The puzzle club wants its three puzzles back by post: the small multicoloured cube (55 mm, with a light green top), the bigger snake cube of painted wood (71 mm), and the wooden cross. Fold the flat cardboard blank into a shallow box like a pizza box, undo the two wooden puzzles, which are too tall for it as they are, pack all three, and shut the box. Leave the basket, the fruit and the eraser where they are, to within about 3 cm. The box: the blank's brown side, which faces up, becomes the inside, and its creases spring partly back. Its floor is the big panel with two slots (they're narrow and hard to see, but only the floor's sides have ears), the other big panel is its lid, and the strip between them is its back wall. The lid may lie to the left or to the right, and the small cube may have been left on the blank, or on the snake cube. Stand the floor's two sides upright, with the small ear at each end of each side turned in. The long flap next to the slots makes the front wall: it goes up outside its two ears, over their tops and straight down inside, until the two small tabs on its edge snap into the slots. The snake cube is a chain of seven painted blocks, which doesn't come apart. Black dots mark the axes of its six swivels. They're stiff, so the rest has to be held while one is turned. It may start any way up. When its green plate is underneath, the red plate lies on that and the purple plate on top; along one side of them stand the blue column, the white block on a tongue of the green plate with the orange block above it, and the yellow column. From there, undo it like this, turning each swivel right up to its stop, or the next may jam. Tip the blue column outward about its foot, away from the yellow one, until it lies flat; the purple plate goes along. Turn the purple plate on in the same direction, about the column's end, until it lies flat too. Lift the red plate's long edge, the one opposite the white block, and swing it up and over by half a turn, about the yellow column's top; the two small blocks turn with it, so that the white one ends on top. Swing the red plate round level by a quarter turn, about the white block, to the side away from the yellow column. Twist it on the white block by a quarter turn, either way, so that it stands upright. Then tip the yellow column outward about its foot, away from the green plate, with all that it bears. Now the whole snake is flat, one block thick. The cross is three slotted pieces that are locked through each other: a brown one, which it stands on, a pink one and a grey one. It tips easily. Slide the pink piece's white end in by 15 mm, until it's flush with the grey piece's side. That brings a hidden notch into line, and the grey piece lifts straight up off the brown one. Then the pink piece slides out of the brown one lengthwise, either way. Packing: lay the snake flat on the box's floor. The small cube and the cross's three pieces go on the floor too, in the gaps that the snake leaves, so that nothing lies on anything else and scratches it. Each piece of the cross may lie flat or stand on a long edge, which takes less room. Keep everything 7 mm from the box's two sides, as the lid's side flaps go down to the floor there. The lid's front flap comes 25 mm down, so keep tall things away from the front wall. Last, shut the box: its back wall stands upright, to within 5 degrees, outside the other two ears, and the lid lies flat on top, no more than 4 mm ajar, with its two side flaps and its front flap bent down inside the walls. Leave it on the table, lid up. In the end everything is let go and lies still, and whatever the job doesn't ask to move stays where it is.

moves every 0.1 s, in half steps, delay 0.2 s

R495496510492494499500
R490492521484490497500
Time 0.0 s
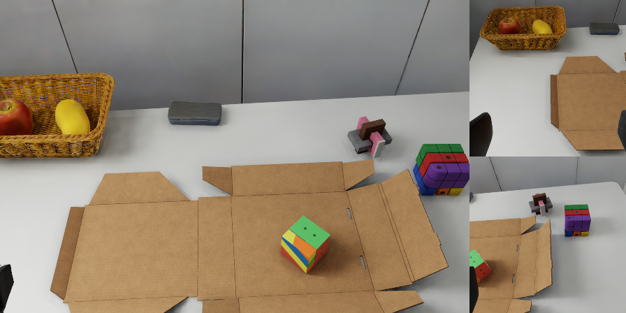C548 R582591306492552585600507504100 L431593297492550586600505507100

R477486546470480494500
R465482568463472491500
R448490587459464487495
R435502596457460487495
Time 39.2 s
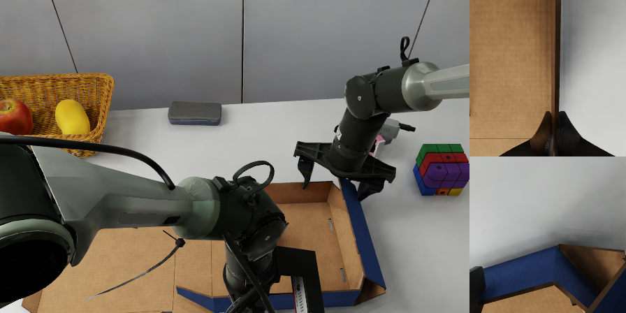C548 R542651365495600506595507470090 L504652313498600503504503400003

R451492487494512494500
R451492487496512494500
R459490487503518512500
R469486486512524529500
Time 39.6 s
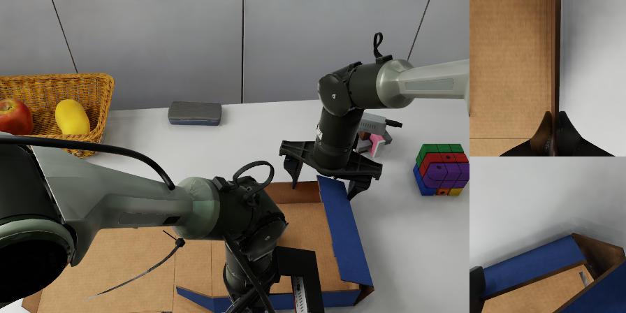C548 R537649364501600504594500466090 L504652313498600503504503400002

R481480491519532541500
R488470499525538546500
R488466505529540544500
R483464507531542542500
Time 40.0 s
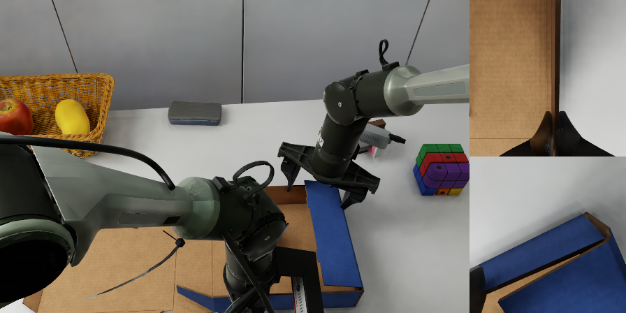C548 R536649361490599508589512456089 L504652313498600504503504400002

R489464507534542536505
R495462508534546534505
R500464506528542530500
R502466506522534524500
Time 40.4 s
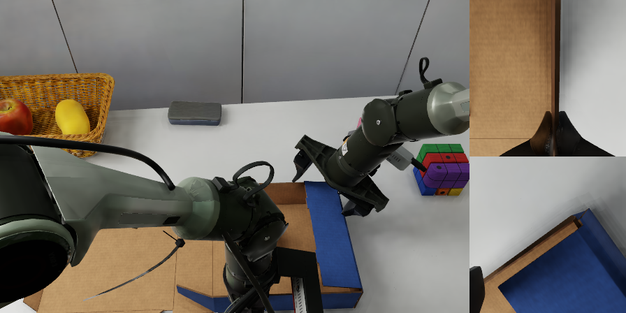C548 R537647360475593528572537442094 L504652313498600504503504400002

R497472508515522517500
R493476508509514511500
R489476509507508509500
R489478509508506507500
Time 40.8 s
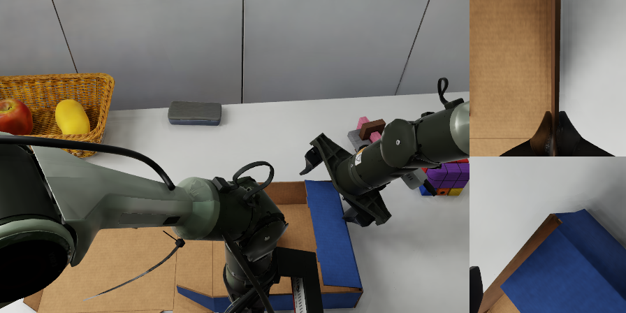C548 R538645360472588538561547436094 L504652313498600504503504400002

R489478509508504507500
R489478509508504507500
R489480507506502504500
R492486505
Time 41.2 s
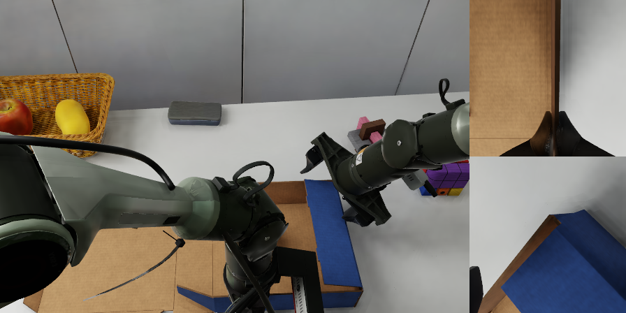C548 R538644360472588539559548436094 L505652313499600504504504400002

R492490503
R494494502
R496496502
R496496502
